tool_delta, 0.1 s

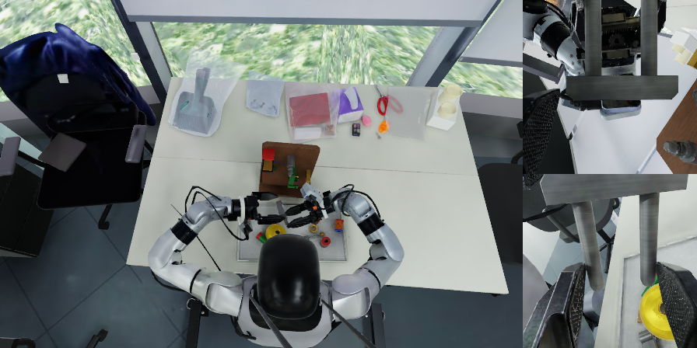R 75 876 250, -93 25 -28, -11 54 83, 45. L 42 828 272, 97 24 9, -19 45 87, 84. Camera 1038, -1 91 41, 100 1 0

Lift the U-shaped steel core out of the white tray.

R500500500500500500485 L504497508501501498500
